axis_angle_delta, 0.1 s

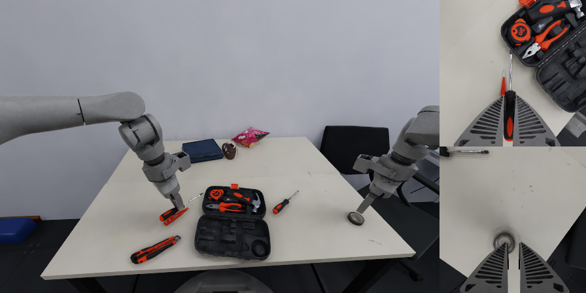R 324 -530 53, 5 3 -100, 62 -79 1, 22. L 322 171 79, 12 -12 -98, -73 -69 0, 18. Base. Camera -117 27 615, 85 -2 -53, -2 -100 0

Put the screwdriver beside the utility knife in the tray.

right position: 0.0 0.0 0.0; rotation: -0.55 0.11 0.83 0.1; gripper: 2.2
left position: -0.3 -2.8 0.2; rotation: 0.03 -0.02 -1.00 8.3; gripper: 1.1
base: 0.0 0.0 0.0
